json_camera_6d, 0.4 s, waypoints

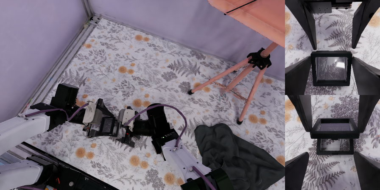R -91 136 729, -94 1 34, 13 -91 40, 81. L -129 113 706, 91 27 32, -14 92 -37, 70. Camera 760, 0 -38 -92
{"right": {"position": [-0.091, 0.136, 0.729], "rotation": [-0.310, -0.421, -0.852, 0.134, -0.907, 0.400], "gripper": 0.081}, "left": {"position": [-0.129, 0.113, 0.706], "rotation": [0.392, -0.294, -0.871, -0.145, 0.916, -0.375], "gripper": 0.070}}

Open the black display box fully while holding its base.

{"right": {"position": [-0.094, 0.130, 0.728], "rotation": [-0.316, -0.405, -0.858, 0.140, -0.914, 0.380], "gripper": 0.082}, "left": {"position": [-0.129, 0.113, 0.706], "rotation": [0.394, -0.296, -0.870, -0.143, 0.915, -0.376], "gripper": 0.067}}
